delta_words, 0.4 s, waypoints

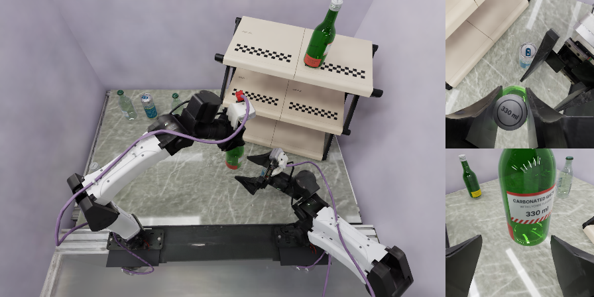R 91 734 364, -87 -9 49, 48 6 87, 85. L 67 617 406, 82 48 30, 35 0 -94, 30. Camera 949, 2 86 51, 100 -2 0

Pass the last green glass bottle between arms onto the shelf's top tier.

R left 46 up 40 away 36 tipaway 6 cw 2 tipleft 3 open 1 L right 6 up 41 near 2 tipaway 4 cw 2 tipright 5 close 30
